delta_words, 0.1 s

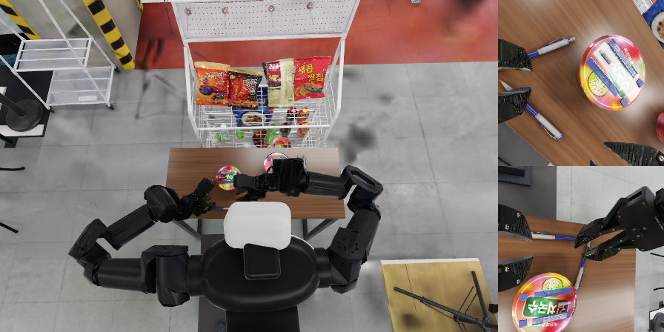R -53 1227 319, -55 84 -2, -3 1 100, 21. L -179 1295 315, 28 90 32, 73 2 -68, 20. Camera 1354, -1 94 35, 100 1 0

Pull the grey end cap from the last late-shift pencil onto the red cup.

R right 2 up 2 near 3 tipaway 0 open 1 L left 19 up 2 away 13 ccw 19 tipright 1 open 1
